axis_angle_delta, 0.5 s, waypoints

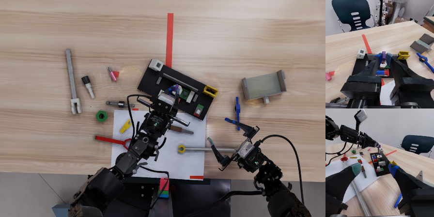R 244 -143 110, 64 77 -3, 77 -64 0, 69. L 357 -12 110, 84 -40 -36, -41 -91 5, 9. Camera 222 20 1209, 7 0 -100, 4 -100 0

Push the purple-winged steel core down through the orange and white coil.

right gripper: 7.0
left position: 0.3 -0.4 -1.7; rotation: 0.78 -0.44 0.45 2.3; gripper: 0.0
